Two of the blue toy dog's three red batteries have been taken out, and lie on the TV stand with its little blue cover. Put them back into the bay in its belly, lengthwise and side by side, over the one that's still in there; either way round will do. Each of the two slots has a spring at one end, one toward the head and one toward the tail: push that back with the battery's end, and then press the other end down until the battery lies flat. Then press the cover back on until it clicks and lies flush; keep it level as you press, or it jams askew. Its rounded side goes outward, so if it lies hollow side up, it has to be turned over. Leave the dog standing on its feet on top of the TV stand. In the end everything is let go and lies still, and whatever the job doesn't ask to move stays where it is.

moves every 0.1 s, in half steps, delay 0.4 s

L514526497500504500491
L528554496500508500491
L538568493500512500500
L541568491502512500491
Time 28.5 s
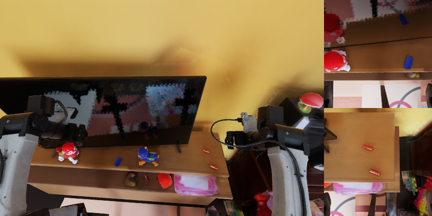C545 R583633330503587549600498498098 L407635336499587549600503497098

L541568491504512500491
L541570489502510500500
L541570489502510498491
L541570491502510498491
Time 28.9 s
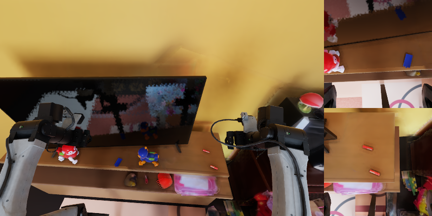C545 R583633330503587549600498498098 L410644335501588548600503492088

L539570491502510498495
L541570491502512500491
L542570493502512500491
L542570493502512500495
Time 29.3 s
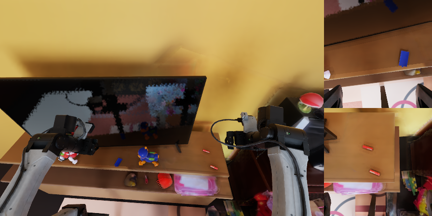C545 R583633330503587549600498498098 L417658334505587548599503484075

L540570493502510498491
L538570493502510498491
L538572493500510498500
L538572495500510498492
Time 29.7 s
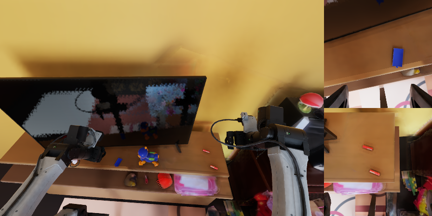C545 R583633330503587549600498498098 L424671332509587548597503476065

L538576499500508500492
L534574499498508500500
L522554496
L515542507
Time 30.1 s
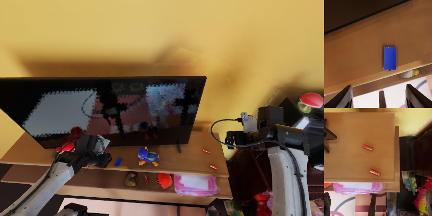C545 R583633330503587549600498498098 L431685332514586549595503468052

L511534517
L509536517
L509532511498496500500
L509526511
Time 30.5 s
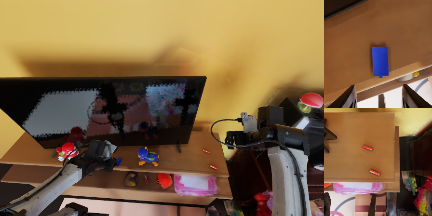C545 R583633330503587549600498498098 L435695332515587548593503464048

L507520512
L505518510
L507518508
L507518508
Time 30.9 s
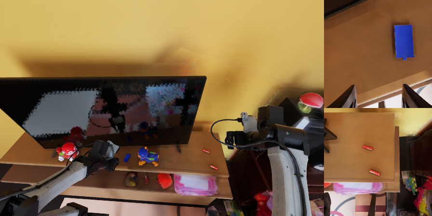C545 R583633330503587549600498498098 L436700335515587548594504465048

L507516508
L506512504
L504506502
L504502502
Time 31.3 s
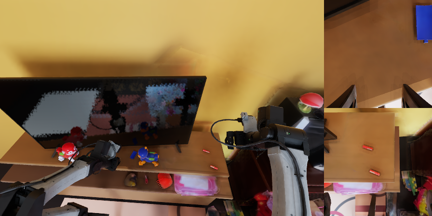C545 R583633330503587549600498498098 L436702336514587548594504466048

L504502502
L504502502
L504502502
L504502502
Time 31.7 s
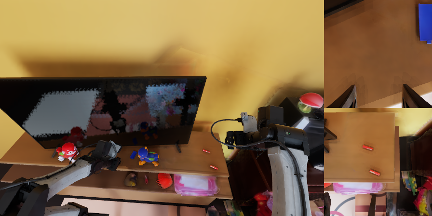C545 R583633330503587549600498498098 L437704337514587547594504466048

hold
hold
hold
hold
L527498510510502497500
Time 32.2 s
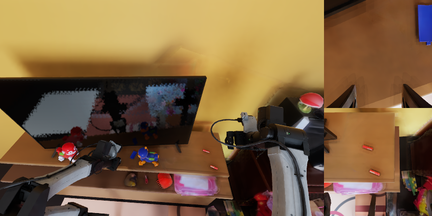C545 R583633330503587549600498498098 L437704337514587548594503466048

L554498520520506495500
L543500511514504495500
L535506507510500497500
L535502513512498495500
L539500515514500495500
